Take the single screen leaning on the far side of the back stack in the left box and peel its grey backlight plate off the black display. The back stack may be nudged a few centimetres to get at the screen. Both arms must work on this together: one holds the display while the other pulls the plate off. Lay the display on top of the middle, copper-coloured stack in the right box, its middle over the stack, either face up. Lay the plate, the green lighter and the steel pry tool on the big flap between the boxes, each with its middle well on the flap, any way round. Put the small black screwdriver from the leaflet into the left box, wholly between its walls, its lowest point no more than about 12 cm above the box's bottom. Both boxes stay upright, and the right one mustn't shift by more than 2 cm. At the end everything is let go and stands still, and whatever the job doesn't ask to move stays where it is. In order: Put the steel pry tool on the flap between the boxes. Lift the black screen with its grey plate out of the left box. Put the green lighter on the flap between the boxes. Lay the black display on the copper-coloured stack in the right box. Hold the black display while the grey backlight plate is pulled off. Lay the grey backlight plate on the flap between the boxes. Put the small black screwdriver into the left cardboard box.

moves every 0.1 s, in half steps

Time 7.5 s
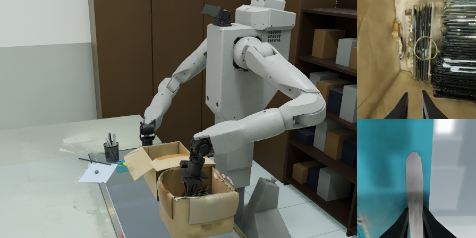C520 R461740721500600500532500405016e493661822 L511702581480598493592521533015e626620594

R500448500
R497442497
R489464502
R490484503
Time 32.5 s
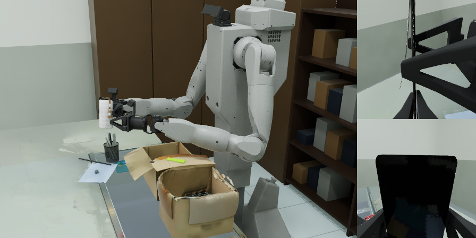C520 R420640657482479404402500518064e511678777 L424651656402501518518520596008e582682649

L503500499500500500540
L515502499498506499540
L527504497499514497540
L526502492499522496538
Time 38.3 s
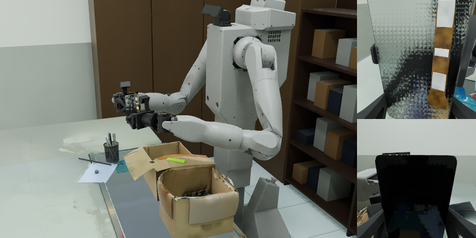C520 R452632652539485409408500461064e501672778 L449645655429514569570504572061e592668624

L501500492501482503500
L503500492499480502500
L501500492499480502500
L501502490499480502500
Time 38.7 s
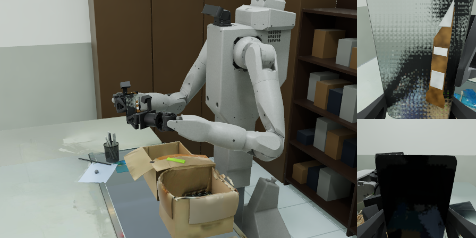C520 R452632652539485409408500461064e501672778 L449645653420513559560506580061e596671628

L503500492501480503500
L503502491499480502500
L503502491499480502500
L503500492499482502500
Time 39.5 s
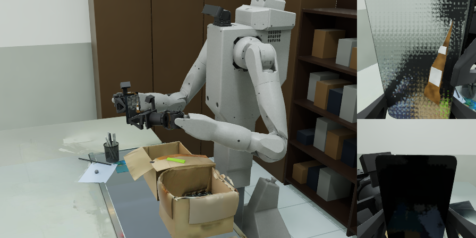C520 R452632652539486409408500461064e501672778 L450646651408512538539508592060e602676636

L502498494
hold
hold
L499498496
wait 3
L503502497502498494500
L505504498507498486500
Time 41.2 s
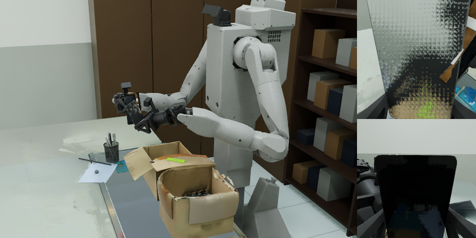C520 R453633652539486409408500460064e502672778 L456654650412534534531485594059e604675635

L533592497499504497500
L535592498e562482486
L541552493494510494500e551464459
L550526486487514489500
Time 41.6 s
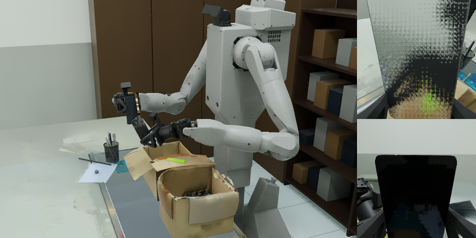C520 R452633652539486409408500460064e501672778 L463669647414538535532487594059e615671631

R504504506502494505490 L565496468476520483500
R511506512506490513490 L577482457468524478500
R511510523511484527490 L589484458461530473500e550360371
R515510529514478537490 L599488455456534469500e552332366
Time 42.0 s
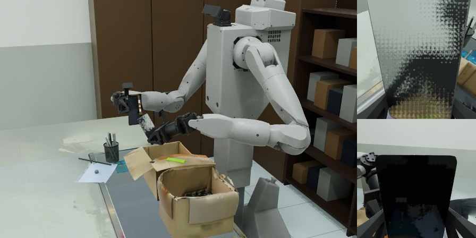C520 R456636655549495413413494452064e497669781 L472665639422550536541499591059e622657617

R516510533517474542490 L611498457451538464500e552308366
R516508533516472544490 L622500456444542461500e548282364
R519514530516472544490 L628502456439544457500e540260370
R522516527516472544490 L637506460434548453500e530240375
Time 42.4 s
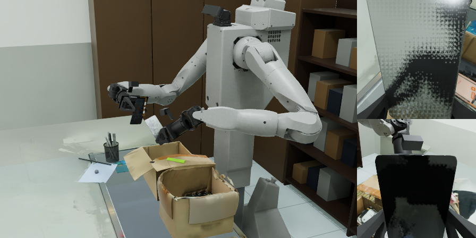C520 R460640661563522425429477434064e487661786 L482664634432564534552510585059e627640604

R526524522516472544490 L644512464429552449500e519234386
R527530518516472544490 L650516466424556445500e511250402
R531536513516472544490 L655520470421560442500e507278422
R533540510517472542490e456448510 L657524475420562440500e503316439
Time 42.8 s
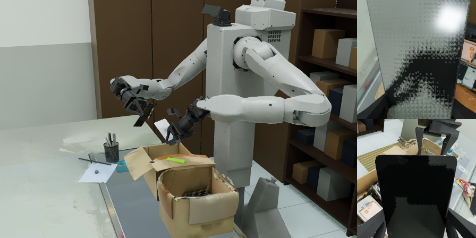C520 R468649665566549443452469418064e480654787 L494664628445580526565521573059e631621596

R536542506517470542490e454444509 L660534480420562438500e499354455
R528540510516470544490 L662542481418562437505e501388468
R524532509514472545490 L658568486423558441500e502414477
R533538508514472543490e463446495 L649590487430552445500e501436485
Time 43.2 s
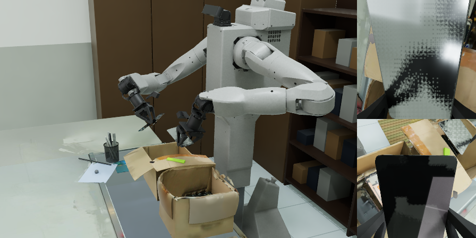C520 R475659667557574463479469407064e473645787 L508668625465593510582525552058e632609593

R540544506517470542490e460438492 L629602491444540455500e498452489
R533540508518468545490 L601602496461528465500e493466489
R525534507516470546490 L566580506483514477500
R531536503514470543490e470444470 L528544510500502489500
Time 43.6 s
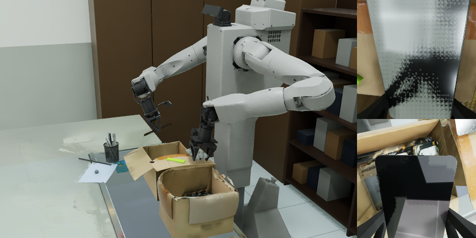C520 R481669670537591484506481402064e468637785 L524685625483598494593518533058e632604591

R542556500516468540490e474444465 L502510501
R538566501517468542490
R525582494512474538490 L506504502e505514504
R527604495509478529490e505502462 L508504503e507516505
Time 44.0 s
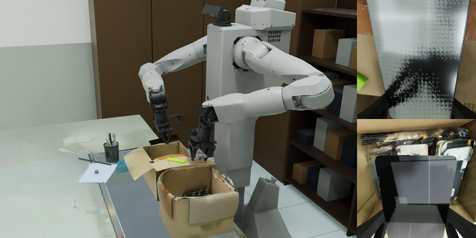C520 R487685670513599499528495404064e466631778 L523685625482598493593519532058e630603591

R524618498505484515490e513520475 L504502501
R510618501504492508490 L506504502
R500596494 L508506503
R499592502 L508504503
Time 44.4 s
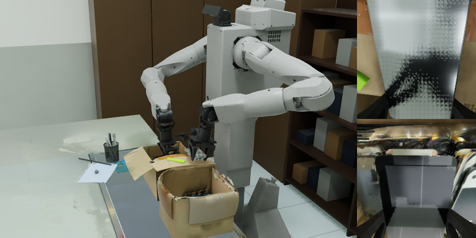C520 R490706669508600501533498406064e469637775 L523684625481598494592520533058e631604591

R504564501e530550500 L508504503
R506540502e529546502 L509506503e505512504
R510530501 L509506503e505512504
R509526499 L508504503
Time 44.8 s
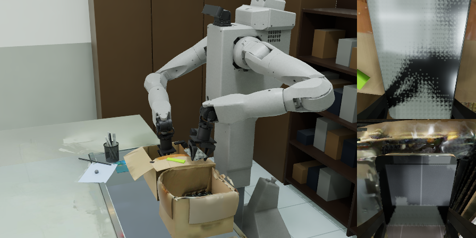C520 R490716671508600503532500405064e473644776 L523684625481598493592520533058e631605591

R501512496 L508504503
R499504496e507510498 L509506503
Re507508498 L507506505
R503500497 L507504505
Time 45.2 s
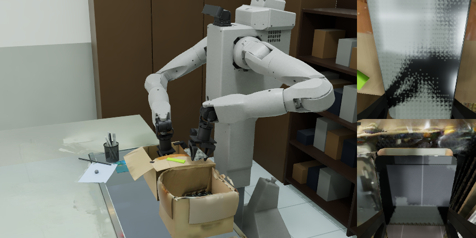C520 R489715670508600501532499405064e474645776 L523685625482598493592520533058e632605591

R504502501 L508504503
R504502501 L508506503
L508506503
L508504503
L509504503
L509506505
L507504505
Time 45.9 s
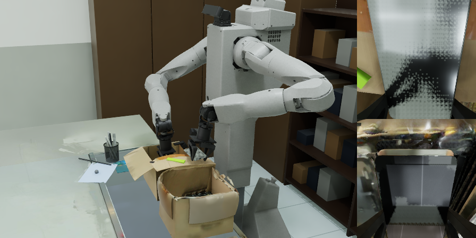C520 R489716670508600501532499405064e474645776 L523684624481598493592520533058e632605591

L507504505
L509506505
L509506505
R500500500500500500514 L509504503501500496519
R501500498500500500509 L509504503501500496519
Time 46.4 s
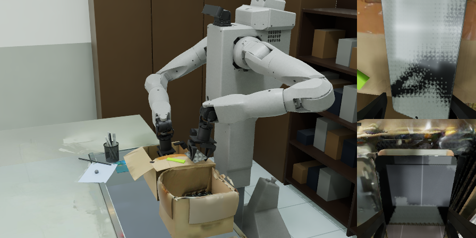C520 R489716670508600501532499405068e474645776 L523684624481598493592520533069e632605591

R501500498500500500508 L509506505501500496512
L509506505
L509504505
L509506505
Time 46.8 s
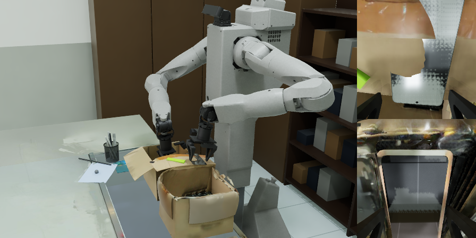C520 R489716670508600501533499405071e474645776 L523684624481598493592520532075e632605591

R500478500 L509488505
R500456500 L509470505
R498444499 L507460505
R495436496 L516468514506498496500e522532516
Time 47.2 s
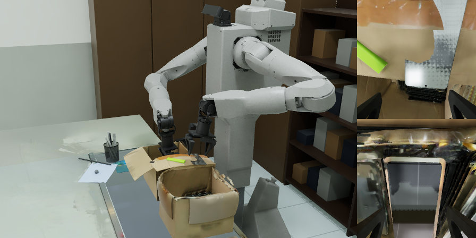C520 R492709670508600502534499406071e473644776 L522677623481598491592520532075e633607592

R491456497 L516488514506498496500e517526512
R492482499 L509500510
R495498502 L506504506
R494502504 L506504506
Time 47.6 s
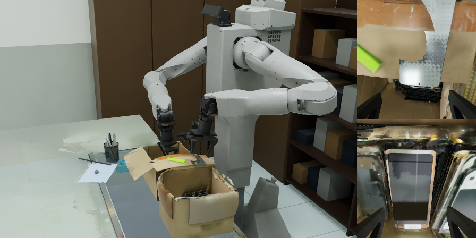C520 R490704669507600501534498406071e472641775 L523676624482598493592519534075e635610594

R497502503 L506504506
L506504506
L506504506
L507504505
L505502504
L503502503
L503502503
L503502503
L503502503
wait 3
R500478500 L496482505500500500494
R500454500 L490464509499500502494
